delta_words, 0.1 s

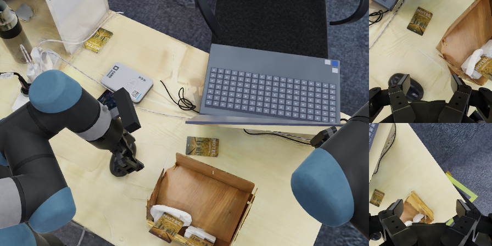R 255 680 238, 0 100 2, 39 2 -92, 85. L -115 848 372, 38 93 1, 33 -13 -93, 66. Camera 984, 0 88 47, 100 0 0

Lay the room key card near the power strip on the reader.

L right 14 down 2 near 18 tipnear 4 ccw 4 tipleft 2 close 1
